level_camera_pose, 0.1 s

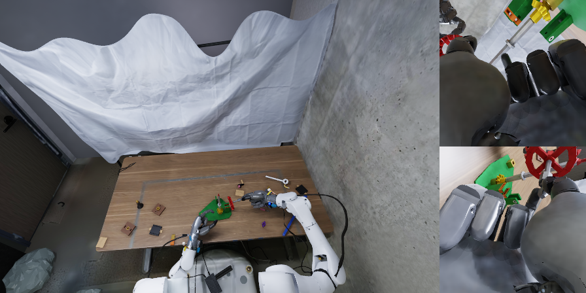R 94 1072 550, -94 15 -30, -1 -90 -44, 7, tips -63 -157 216, -64 -172 216, -31 -144 124, -10 -148 121, 4 -150 111. L -69 1181 489, 92 4 38, -38 1 92, 43, tips -54 135 228, -53 188 229, -23 143 133, -4 147 129, 11 154 117. Camera 1311, -2 75 67, 100 3 0
R524768387406515470499410456007t500500500i500500500m500500500r500500500l500500500 L483795372592504538462501592043t500500500i500500500m500500500r500500500l500500500

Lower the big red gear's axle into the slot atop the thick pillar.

R519764393404510474501408460000 L483795372592504538462501592045t500501500
